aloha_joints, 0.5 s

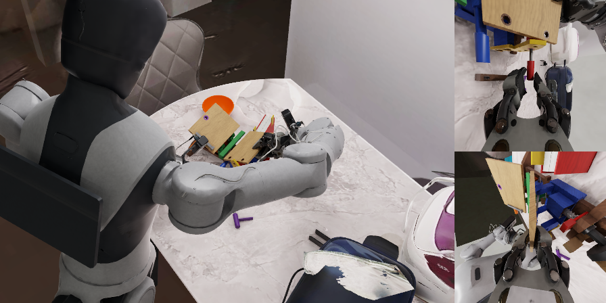R joints -3 -57 -24 -47 69 -20 68, 492 -131 138, -7 85 -52, 5 -52 -85, 7. L joints 75 -71 -39 -98 8 14 -13, 362 -98 99, 50 -78 -38, -12 -50 86, 13. Camera -613 -669 1398, 60 35 -72, 50 -87 0
[1.301, -1.237, -0.675, -1.716, 0.138, 0.242, -0.231, 0.11, -0.056, -0.992, -0.425, -0.818, 1.208, -0.345, 1.178, 0.06]

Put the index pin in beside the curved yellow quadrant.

[1.287, -1.246, -0.677, -1.701, 0.135, 0.241, -0.239, 0.00, -0.040, -0.985, -0.430, -0.847, 1.193, -0.321, 1.158, 0.00]
